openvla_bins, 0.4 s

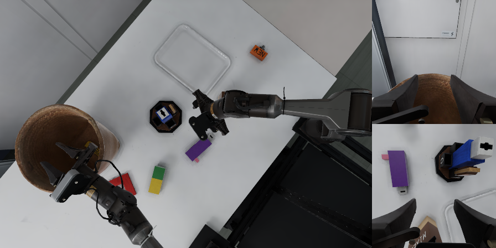R 56 -29 817, -30 8 95, -59 -80 -11, 71. L -343 79 621, -81 -59 4, 59 -80 7, 59. Camera 938, 0 -7 -100

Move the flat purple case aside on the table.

129 163 140 115 134 119 178 128 128 128 128 128 128 152
